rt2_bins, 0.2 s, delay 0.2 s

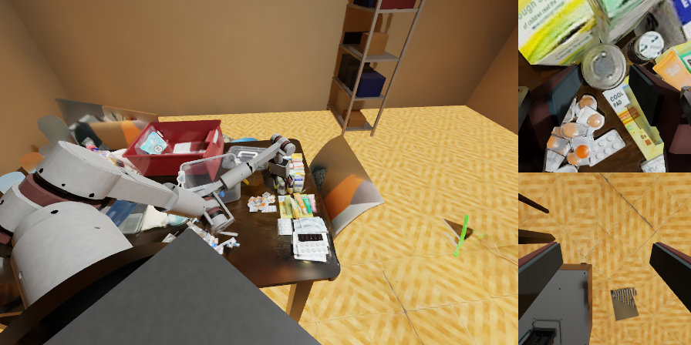R 447 -400 165, 27 3 -96, 1 -100 -3, 78. L 729 437 61, 24 3 -97, 15 -99 1, 48. Base. Head 40 41. Camera 100 34 806, 56 49 -67, 64 -77 -2

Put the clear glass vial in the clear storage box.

0 128 128 128 128 128 128 0 126 128 131 129 129 128 117 128 128 128 128 128
